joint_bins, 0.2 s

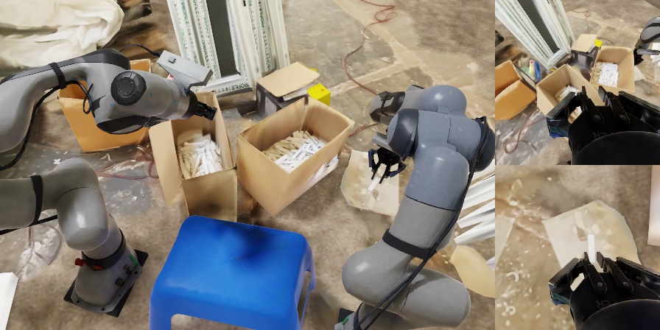R joints -3 42 3 -96 6 114 15, 561 -357 16, -41 15 -90, 34 94 0, 27. L joints -50 -62 8 -163 40 135 130, 328 172 414, 68 -16 -72, -24 -97 -1, 36. Camera -432 -172 1184, 61 18 -77, 28 -96 0

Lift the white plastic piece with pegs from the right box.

128 114 128 127 128 115 129 79 128 128 128 128 128 128 128 103
